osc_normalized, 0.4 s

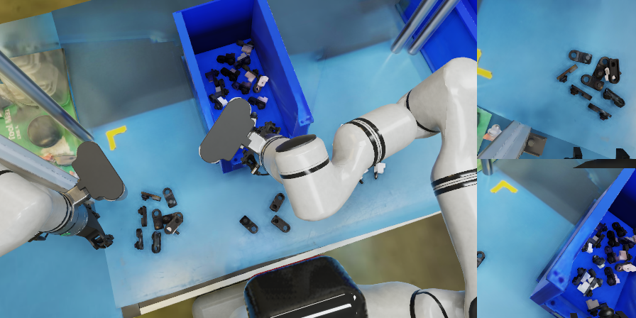R 350 -50 186, 42 0 -91, 58 -77 27, 46. L 289 277 149, 0 0 -100, -95 -32 0, 44. Camera 134 53 908, 26 -8 -96, -30 -95 0

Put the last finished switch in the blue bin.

[-0.013, -0.065, -0.013, 0.104, 0.002, -0.208, 0.99, 0.000, 0.000, 0.000, 0.000, 0.000, 0.000, -0.44]
